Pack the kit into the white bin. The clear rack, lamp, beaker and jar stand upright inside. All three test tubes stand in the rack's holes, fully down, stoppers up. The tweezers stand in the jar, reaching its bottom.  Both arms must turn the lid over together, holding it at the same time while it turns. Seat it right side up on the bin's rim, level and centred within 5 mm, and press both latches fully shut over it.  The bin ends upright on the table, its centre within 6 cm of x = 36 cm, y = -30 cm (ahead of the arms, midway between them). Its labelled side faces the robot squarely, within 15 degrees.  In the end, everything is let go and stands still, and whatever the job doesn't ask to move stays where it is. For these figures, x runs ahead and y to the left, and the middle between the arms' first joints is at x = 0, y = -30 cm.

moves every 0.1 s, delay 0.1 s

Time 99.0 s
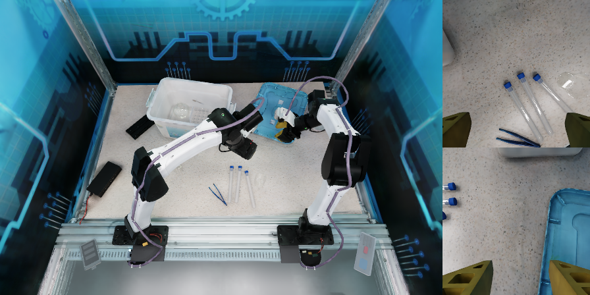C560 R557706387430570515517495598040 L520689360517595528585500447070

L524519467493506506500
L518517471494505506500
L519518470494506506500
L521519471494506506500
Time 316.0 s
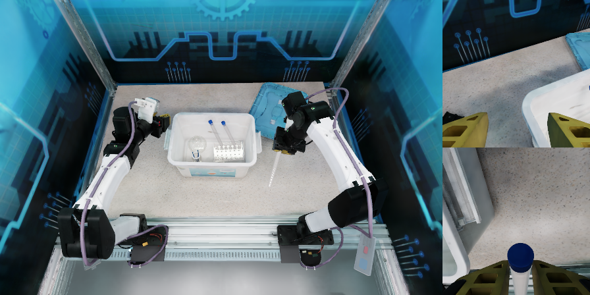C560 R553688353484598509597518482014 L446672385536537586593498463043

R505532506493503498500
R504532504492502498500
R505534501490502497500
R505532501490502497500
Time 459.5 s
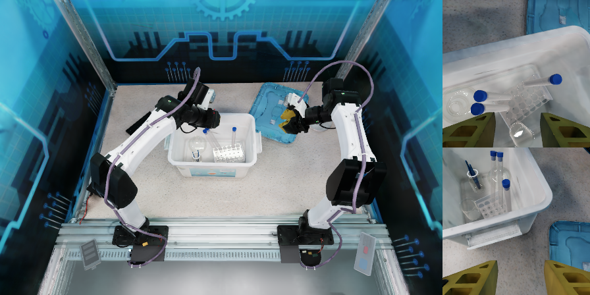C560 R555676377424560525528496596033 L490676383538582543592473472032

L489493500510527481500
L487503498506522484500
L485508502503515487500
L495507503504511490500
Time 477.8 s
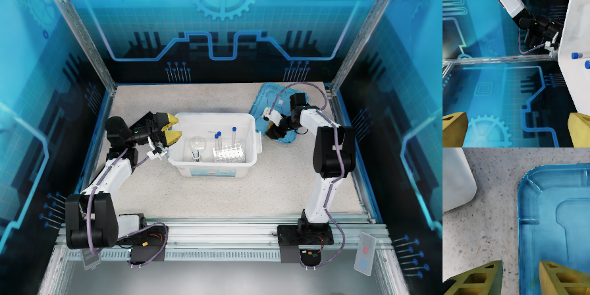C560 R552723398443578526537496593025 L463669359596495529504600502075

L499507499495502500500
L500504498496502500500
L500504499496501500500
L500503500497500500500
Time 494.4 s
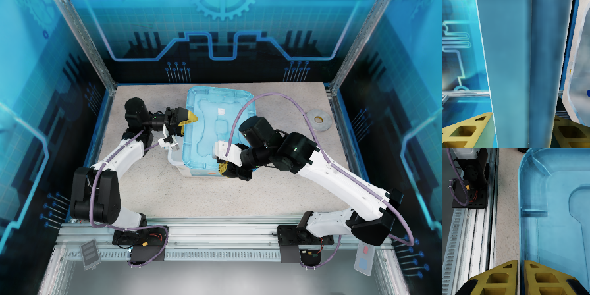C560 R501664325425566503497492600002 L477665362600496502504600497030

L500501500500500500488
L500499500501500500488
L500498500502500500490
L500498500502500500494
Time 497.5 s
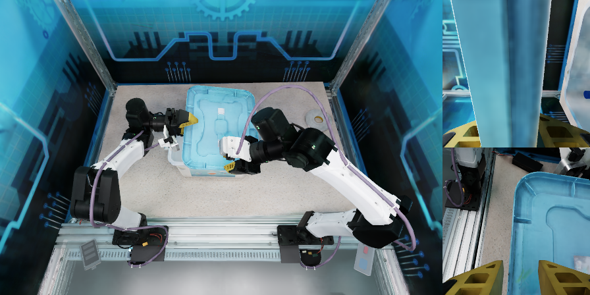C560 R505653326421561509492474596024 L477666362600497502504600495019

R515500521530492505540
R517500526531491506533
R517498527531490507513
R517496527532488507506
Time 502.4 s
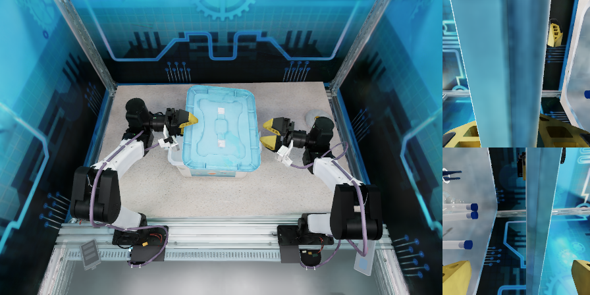C560 R536674364402500519499400498075 L477666362600496502504600496019

R476487501504488500500
R480489501504490500500
R482490501504492500500
R483490501504492501500
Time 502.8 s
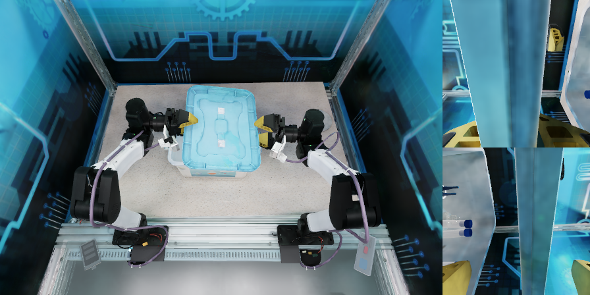C560 R529673365400500507500400498075 L477666362600496502504600496019

R484490501503493501500
R489489501504495501500
R489486501505495501500
R489485502505495501500
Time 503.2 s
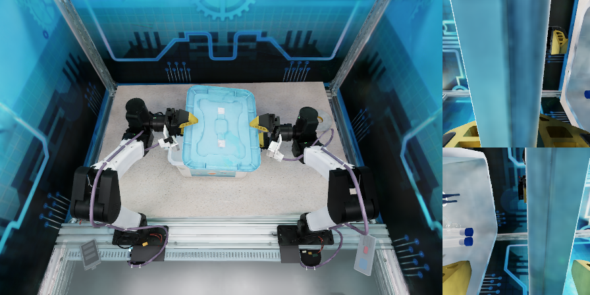C560 R526674365400500502500400499075 L477666362600496502504600496019

R487487502505495501500
R489488502504496501500
R490489502504497501500
R492488503504497501500
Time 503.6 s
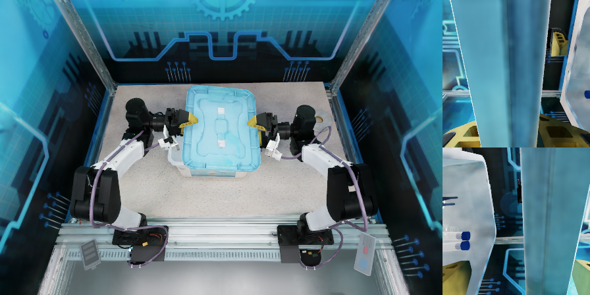C560 R524674366400500499500400499075 L477666362600496502504600496019

R493487503505498501500
R494487502505498501494
R495487501505498501494
R495487501505498501488
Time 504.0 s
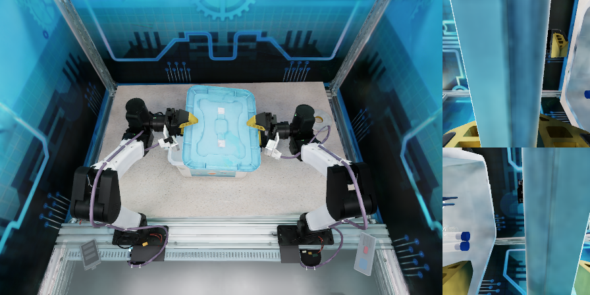C560 R524674366400500499500400499071 L477666362600496502504600496019

R495487501505498501488
R495490501504498501488
R497494500502499500488
R499498500501500500488
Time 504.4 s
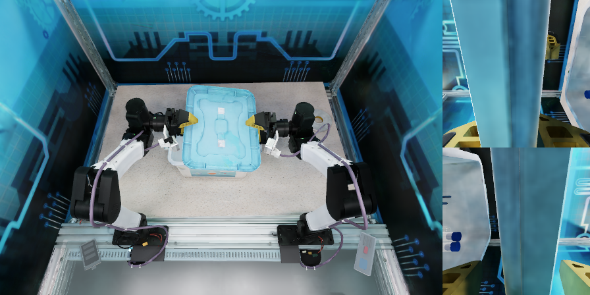C560 R523671366400500498500400495054 L477666362600496502504600496019

R500499500500500500488
R500500500499500500488
R500500500499500500488
R500500500500500500488
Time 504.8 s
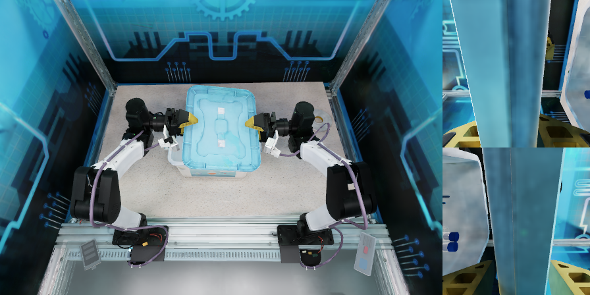C560 R522671366400500497501400494036 L477666362600496502504600496019

R500500500500500500488
R500500500500500500488
R500500500500500500488
R500500500500500500489
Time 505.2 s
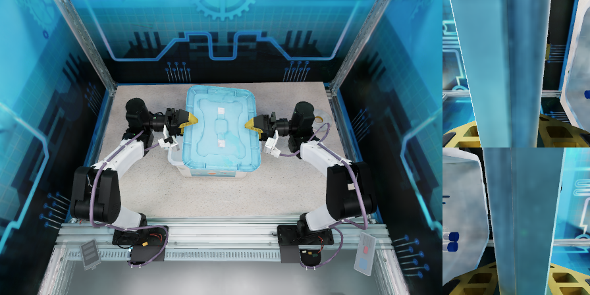C560 R522671366400500497501400494018 L477666362600496502504600496019

R500500500500500500491
R500500500500500500493
R500501500499500500495
R500500500499500500495
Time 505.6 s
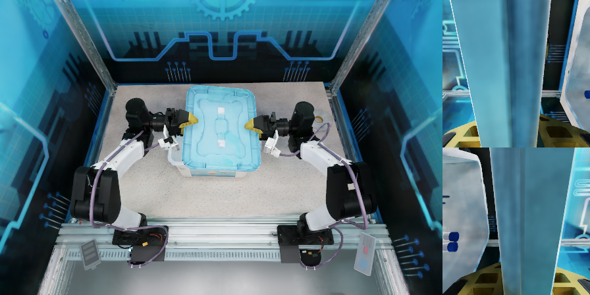C560 R522671366400500497501400494013 L477666362600496502504600496019

R500500500500500500504
hold
hold
hold
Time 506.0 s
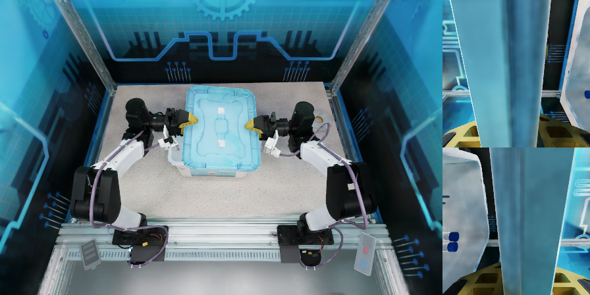C560 R522671366400500497501400494013 L477666362600496502504600496019

R500489500 L500492500
R500478500 L500485500
R500459499 L500473500
R500444498 L500464499
R501441496 L501465498
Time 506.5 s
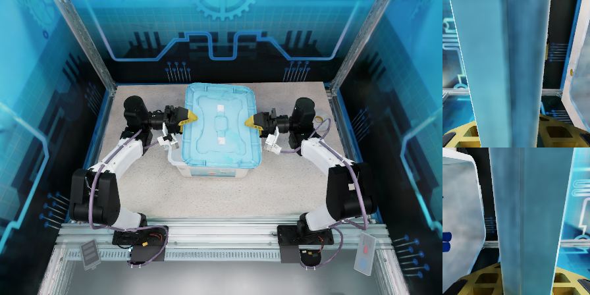C560 R522665367400500496501400495013 L477661362600496503504600496019

R501445495 L501472498
R501462496498502500500 L501489500498501501500
R501474497497502500500 L501500501497502501500
R501482496486503500500 L502507502486502501500
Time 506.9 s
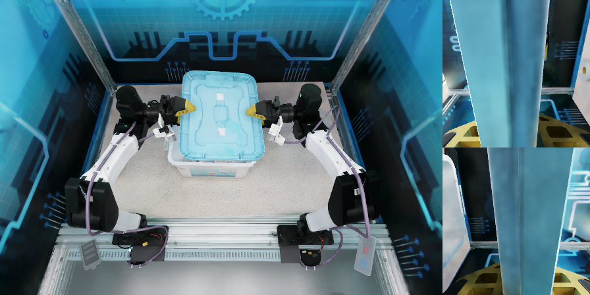C560 R522653367400500495501400493013 L476649362600495504505600498019

R501482496476503500500 L502507502475502501500
R501483497461503500500 L502507502461502501500
R501482497451503499500 L502507501451503501500
R501482497442503499500 L502506500441503501500
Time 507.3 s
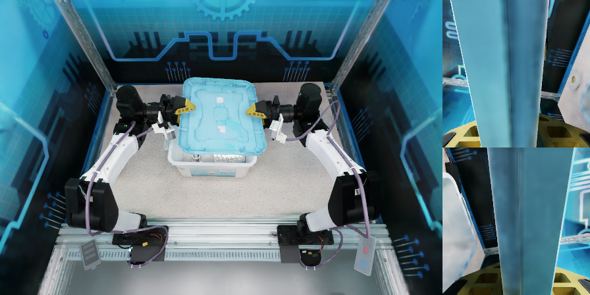C560 R522653367400499494500402517013 L476649361600496505505596474018

R501482498435504499500 L502505500435503500500
R501483499429505499500 L502505499429504500500
R501484501426506498500 L502504499426504500500
R500486504423506498500 L502504499423504500500
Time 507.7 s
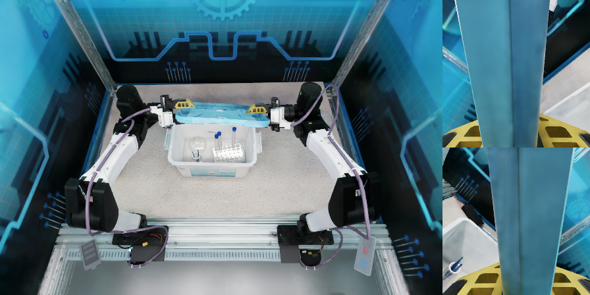C560 R522652366400498492496430571013 L476646362600498507507563423018

R500489506421507497500 L502504499421503500500
R500492507419508497500 L502504500419503500500
R500494508418508496500 L502503500419503500500
R500496509418509496500 L502502500419503500500
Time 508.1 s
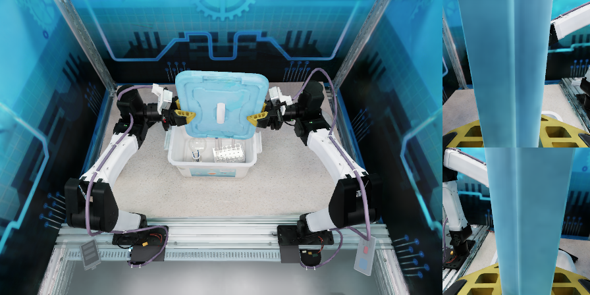C560 R522650364400497492492496600013 L476644364600501507507494400017

R500497511419509496500 L502501500420503499500
R500499511421509496500 L502500500422503499500
R500501512423509496500 L502499501423502499500
R500505513428509496500 L502500502430502500504
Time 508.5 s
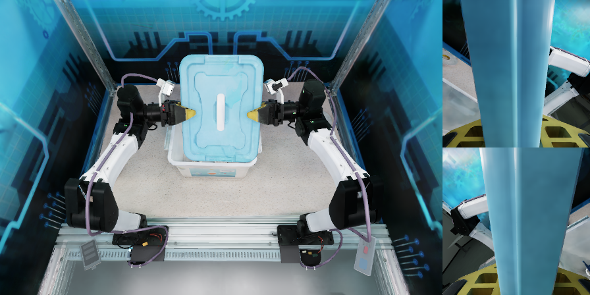C560 R522648363400499493494566575013 L476644367600503504505427432017

R500506513434509496500 L502500503435501500500
R500508513445509497500 L502500503447501500500
R500508512455509497500 L502499504457501500500
R500515512470508498500 L502505505472501500500
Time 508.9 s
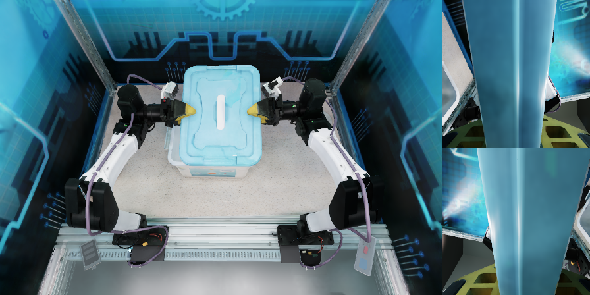C560 R522648363400500494498597526014 L476646369600504501504401484017

R500522512481508498500 L502512505483501500500
R500537514489508499504 L502527507491500500500
R500551515493508499500 L502540509495500500500
R500548515495508499500 L502537509497500500500
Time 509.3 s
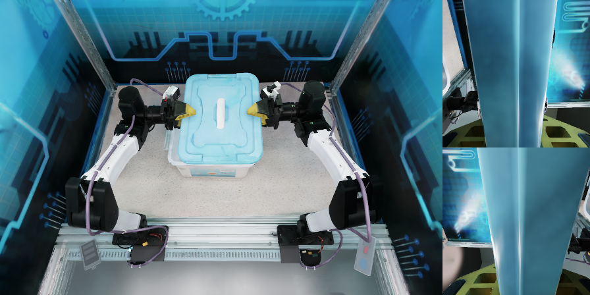C560 R522651363400500495500600509015 L476650369600504499504400502017

R500540515497507499500 L502530509
R500532514500507499500 L501522508
R500531513500507499500 L501521507
R501532513500507499500 L501523507
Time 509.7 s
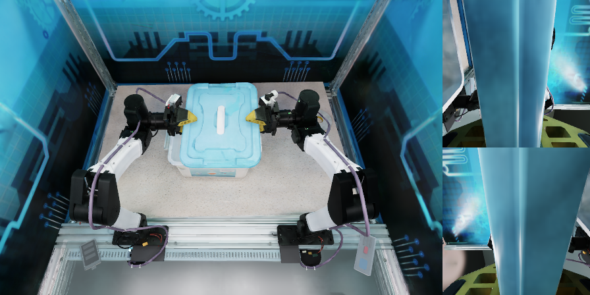C560 R522660364400501495500600505015 L476659370600504499504400505017

R501532512500507499500 L502522507
R501530512500507499500 L502521506
R501526511500507499500 L502516505
R501524511500507499500 L501515505
